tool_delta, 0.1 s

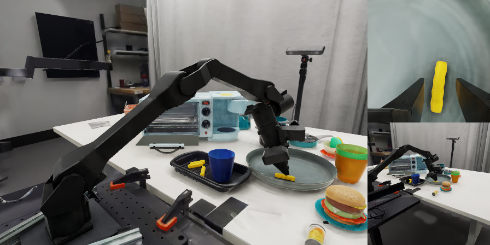R 285 294 550, 38 91 -17, -42 0 -91, 29. Camera 332, -1 26 97, 100 3 0

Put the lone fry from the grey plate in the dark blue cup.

R499501508500500499499
